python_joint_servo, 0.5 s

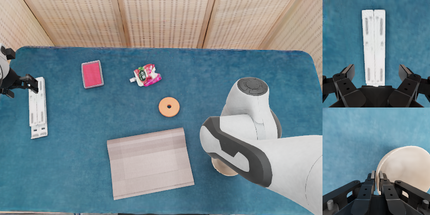R joints -6 12 10 -139 -6 139 42, 435 -216 81, -20 -5 -98, -95 -22 21, 6. L joints 18 27 9 -111 -6 137 -31, 558 528 117, 0 0 -100, 29 -96 0, 79. Camera 246 -2 866, 37 2 -93, 8 -100 1
right.servo_j([-0.097, 0.202, 0.180, -2.433, -0.110, 2.422, 0.736])
right.gripper.move(0.006)
left.servo_j([0.314, 0.463, 0.153, -1.935, -0.102, 2.391, -0.547])
left.gripper.move(0.079)

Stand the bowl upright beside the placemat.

right.servo_j([-0.134, 0.268, 0.150, -2.384, -0.209, 2.423, 0.537])
right.gripper.move(0.000)
